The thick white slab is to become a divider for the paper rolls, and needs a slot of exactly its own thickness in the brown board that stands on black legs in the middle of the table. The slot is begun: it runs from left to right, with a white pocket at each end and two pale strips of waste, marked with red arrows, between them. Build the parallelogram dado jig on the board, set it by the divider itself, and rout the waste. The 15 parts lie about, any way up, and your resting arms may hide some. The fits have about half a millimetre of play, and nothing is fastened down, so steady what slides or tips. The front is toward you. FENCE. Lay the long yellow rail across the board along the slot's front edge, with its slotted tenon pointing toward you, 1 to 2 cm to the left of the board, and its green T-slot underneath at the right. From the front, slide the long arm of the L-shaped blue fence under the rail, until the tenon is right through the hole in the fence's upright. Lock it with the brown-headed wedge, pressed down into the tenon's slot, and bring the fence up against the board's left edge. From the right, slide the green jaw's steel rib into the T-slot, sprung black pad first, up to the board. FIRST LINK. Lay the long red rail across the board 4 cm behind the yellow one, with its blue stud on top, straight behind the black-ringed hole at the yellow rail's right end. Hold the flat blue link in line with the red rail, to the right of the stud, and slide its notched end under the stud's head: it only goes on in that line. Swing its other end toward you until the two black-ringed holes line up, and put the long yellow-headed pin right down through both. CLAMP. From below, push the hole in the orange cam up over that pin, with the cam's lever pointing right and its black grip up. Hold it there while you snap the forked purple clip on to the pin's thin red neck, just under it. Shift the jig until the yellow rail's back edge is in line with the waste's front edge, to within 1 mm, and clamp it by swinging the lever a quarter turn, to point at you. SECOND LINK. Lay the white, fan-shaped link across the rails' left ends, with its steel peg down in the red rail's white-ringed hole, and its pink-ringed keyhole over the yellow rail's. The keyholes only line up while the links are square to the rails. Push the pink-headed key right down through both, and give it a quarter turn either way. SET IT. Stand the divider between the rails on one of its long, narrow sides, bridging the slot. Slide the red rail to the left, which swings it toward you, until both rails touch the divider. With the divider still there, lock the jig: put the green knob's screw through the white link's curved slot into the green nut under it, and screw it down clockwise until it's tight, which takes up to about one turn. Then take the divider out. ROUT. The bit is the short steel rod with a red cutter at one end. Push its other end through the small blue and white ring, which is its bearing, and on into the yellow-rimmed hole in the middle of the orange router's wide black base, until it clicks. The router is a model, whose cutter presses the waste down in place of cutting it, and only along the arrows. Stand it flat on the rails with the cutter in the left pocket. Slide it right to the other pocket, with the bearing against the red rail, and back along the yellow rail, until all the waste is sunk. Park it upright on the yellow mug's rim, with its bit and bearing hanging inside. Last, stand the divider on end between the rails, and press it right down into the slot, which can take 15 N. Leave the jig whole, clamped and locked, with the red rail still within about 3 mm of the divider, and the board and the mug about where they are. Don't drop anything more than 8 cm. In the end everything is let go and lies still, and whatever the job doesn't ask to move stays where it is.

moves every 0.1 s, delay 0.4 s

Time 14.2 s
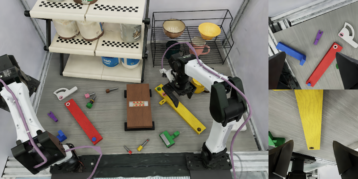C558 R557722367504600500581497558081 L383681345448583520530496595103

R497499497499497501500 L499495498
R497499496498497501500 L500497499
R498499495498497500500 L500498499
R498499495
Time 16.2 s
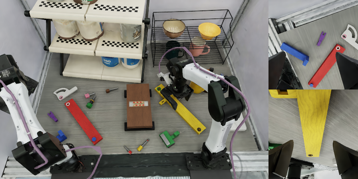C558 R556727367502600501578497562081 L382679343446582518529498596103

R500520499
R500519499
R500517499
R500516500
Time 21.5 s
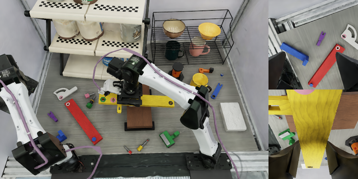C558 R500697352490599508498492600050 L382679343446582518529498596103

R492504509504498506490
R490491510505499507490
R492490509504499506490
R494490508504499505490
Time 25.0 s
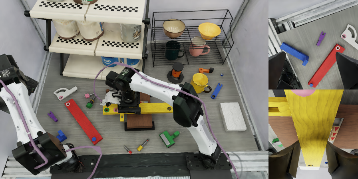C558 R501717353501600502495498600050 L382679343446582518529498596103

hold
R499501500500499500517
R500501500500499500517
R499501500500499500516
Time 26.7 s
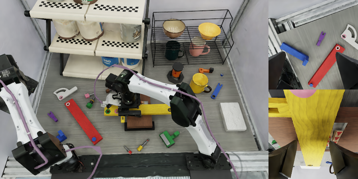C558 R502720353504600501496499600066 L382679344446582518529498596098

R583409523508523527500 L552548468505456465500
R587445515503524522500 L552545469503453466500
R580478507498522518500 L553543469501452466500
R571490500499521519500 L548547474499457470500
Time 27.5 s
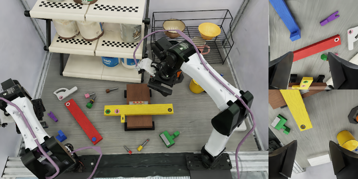C558 R534683362477596517531490595066 L400701331480598506460486591070

R552508481514525523500 L506516500501495497500
R538513483515522519500 L505507499501497497500
R527511487516518516500 L507505496499498497500
R510503497514508511500 L509506493498498496500
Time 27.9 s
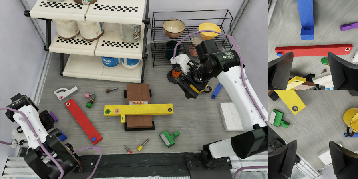C558 R560681358467589532560493580066 L408716326497600500437498578070

R500498505511501508500 L510506492497498496500
R495496511507498506500 L509505492497499496500
R495498511505497505500 L507503494498499497500
R496499509504498504500 L505501495
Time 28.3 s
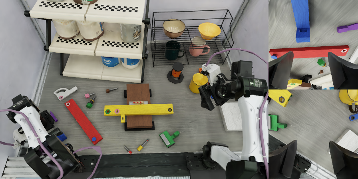C558 R576685349467580550581497558066 L407717328496600503436495576070

R496499507504498503500 L504501496
R497499506504499503500 L503500497
R499500504 L502500497
R500499502
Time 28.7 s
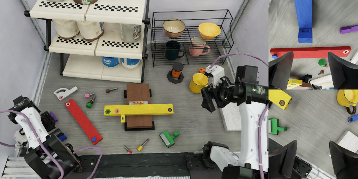C558 R576684349465576555582496558066 L408718327497600502435497576070

hold
hold
hold
hold
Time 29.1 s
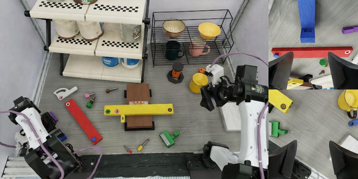C558 R575685351462574556581498559066 L409718327499600501434498575070

hold
hold
L500509499499500500479
L501517499499500500479
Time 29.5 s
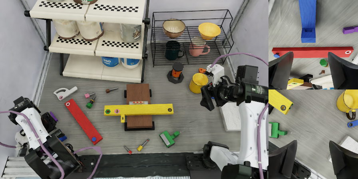C558 R575684351461573557581497559066 L409718326499600501434498575070

L501524498499500499485
L498524502
L495519505
L493516507502501502500
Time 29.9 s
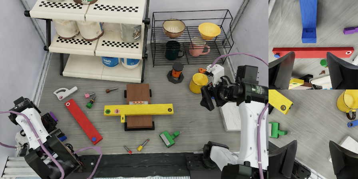C558 R575685351461573557581497559066 L410719326500600500434500575058

L494515506
L498517502
L501516497
L504516494496501498500
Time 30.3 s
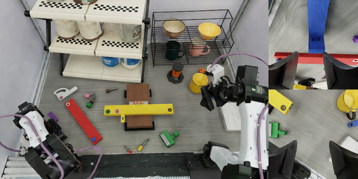C558 R575685351461573557581497559066 L411726324502600499434501575050

L507517491495501497500
L509518488494501496500
L508515489494501497500
L500500500500500500500
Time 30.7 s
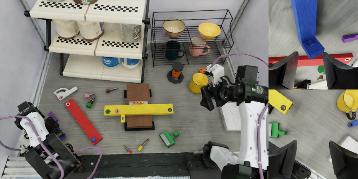C558 R575685351461573557581497559066 L408727328496600506434493574050

hold
hold
hold
L500501500
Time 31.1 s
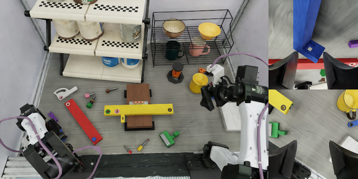C558 R575685351461573556581497559066 L410731327500600503433498574050

L499503500
L499504500
L499505499
L500505499
L500505499
L500505499
L500505499
L500505498
L500505499
L500505499
L500505499
L500505498
L500505499
L500505499
L500505499
L500505499
L500505499499500499540
L500505499499500499540
L499503500500500500539
L496499503501500501512
L496498503501500502508
L497498502
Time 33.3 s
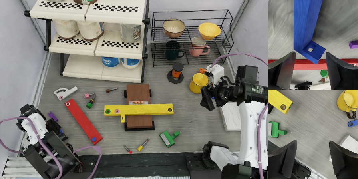C558 R575685351462573556581497558066 L411732326501600502433499574074

L498498502
L498498501
L498498501
L498498501
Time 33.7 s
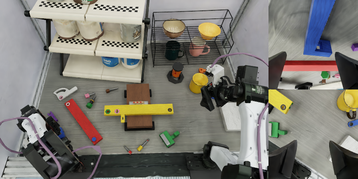C558 R575685351462573556581497558066 L410733326501600502433499574100

L498498501
L499498501
L499498501
L499498502
L499498502
L499498502
L499498501
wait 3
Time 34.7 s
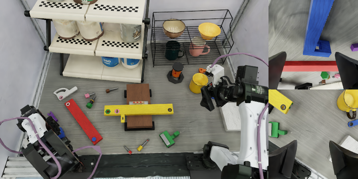C558 R575685351462573556581497558066 L410732326500600502433499574100

hold
L501481500500502499500
L500462501500504499500
L501465500500504499500
L505480496498504497500
L512499489495503495500
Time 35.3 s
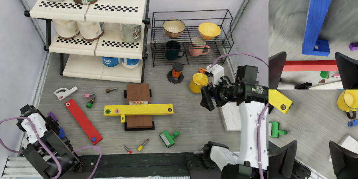C558 R575685351462573556581497558066 L410732326500600503433498574100

L512505489495503494500
L508504493496503496500
L506504495497502497500
L505504496498502497500
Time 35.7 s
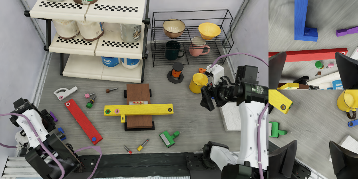C558 R575685351462573556581497558066 L407722329496600506434493575100

L504503497
L503503498
L503502499
L502502499
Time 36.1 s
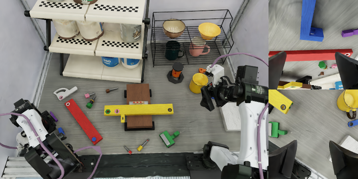C558 R575685351462573556581497558066 L408722327499600503435497576100

L502502499
L502502499
L502502499
hold
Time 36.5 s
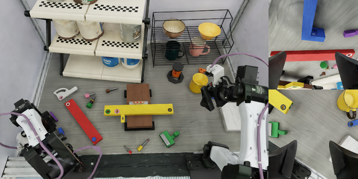C558 R575685351462573556581497558066 L409722327500600502436498576100

hold
hold
hold
L500492503498515498470
L501484506495530495470
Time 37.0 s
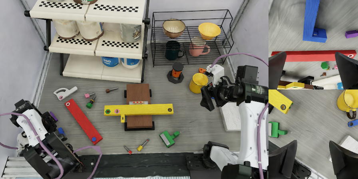C558 R575685351462573556581497558066 L409723326500600502436499577100

L499479509493543492478
L496476514495550492500
L496480512495553490500
L497480509496555489500
L494482509496555487500
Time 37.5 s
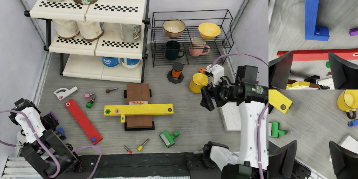C558 R575685351462573556581497558066 L410722327505600498446504584071

L493484509496555485500
L492487510497555484500
L491489511497555482500
L490491512498555481500
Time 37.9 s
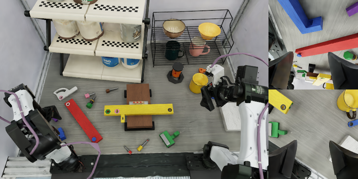C558 R575685351462573556581497558066 L408717332512598487493513599070

L489493514498554480500
L492506510498548481500
L494517506498542482500
L498526497499528487500
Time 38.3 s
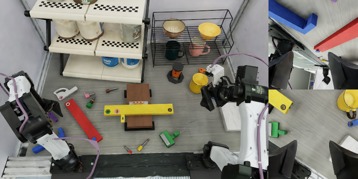C558 R575685351462573556581497558066 L405716336519595476544514589070

L500530495501517493500
L500522496502509497500
L499513500503505499500
L497505505503504501500
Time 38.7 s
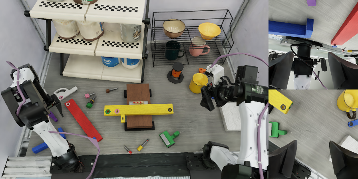C558 R575685351462573556581497558066 L404719340523590464579504561070

L497503505502503501500
L498502503
L499501503
L499501502
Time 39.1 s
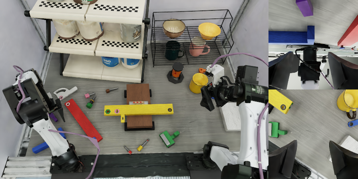C558 R575685351462573556581497558066 L404725338524589461585500553070

L499501502
L498500501
L498500501
hold
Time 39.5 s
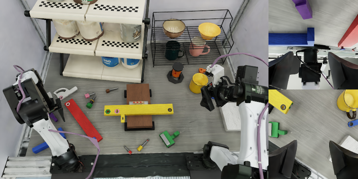C558 R575685351462573556581497558066 L404726338523589462585500552070

L499499501
hold
hold
hold
